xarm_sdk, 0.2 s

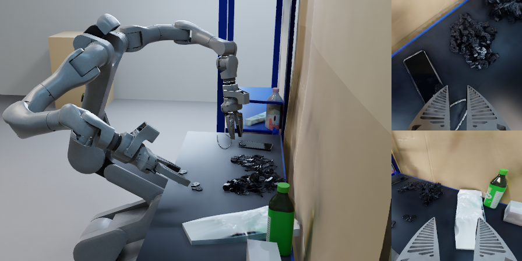R 359 -488 190, 74 35 -57, 42 -91 0, 92. L 527 198 77, 15 -15 -98, -67 -74 1, 39. Camera 536 -1769 813, -9 93 -34, 99 10 0
right.set_servo_cartesian([359.1, -488.3, 190.1, -179.6, -55.1, 24.6])
right.set_gripper_position(654)
left.set_servo_cartesian([527.0, 197.9, 76.5, 179.4, -12.2, -41.8])
left.set_gripper_position(274)

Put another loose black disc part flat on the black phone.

right.set_servo_cartesian([359.2, -488.2, 190.0, -179.7, -55.0, 24.8])
right.set_gripper_position(667)
left.set_servo_cartesian([483.9, 147.8, 76.0, 179.9, -10.5, -41.0])
left.set_gripper_position(318)
